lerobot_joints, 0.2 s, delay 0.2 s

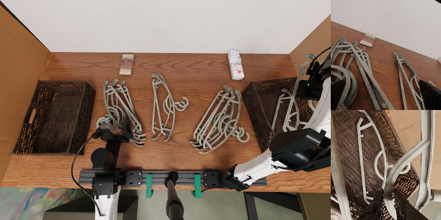R joints -33 112 119 -77 25 -17, 320 -547 256, 2 -53 -85, -37 -79 48, 11. L joints 2 2 1 -8 8 -22, 241 238 170, 99 -7 -14, -1 -93 36, 89. Camera 61 31 791, 36 1 -93, 1 -100 -1
{"right_j1.pos": -33.2, "right_j2.pos": 112.2, "right_j3.pos": 119.4, "right_j4.pos": -77.2, "right_j5.pos": 25.4, "right_j6.pos": -16.6, "right_grip.pos": 12, "left_j1.pos": 1.6, "left_j2.pos": 1.6, "left_j3.pos": 1.0, "left_j4.pos": -7.6, "left_j5.pos": 7.5, "left_j6.pos": -21.6, "left_grip.pos": 100}

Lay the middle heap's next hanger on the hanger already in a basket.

{"right_j1.pos": -39.1, "right_j2.pos": 124.4, "right_j3.pos": 136.5, "right_j4.pos": -81.2, "right_j5.pos": 26.9, "right_j6.pos": -23.4, "right_grip.pos": 0, "left_j1.pos": 1.6, "left_j2.pos": 1.6, "left_j3.pos": 1.0, "left_j4.pos": -7.6, "left_j5.pos": 7.5, "left_j6.pos": -21.6, "left_grip.pos": 100}
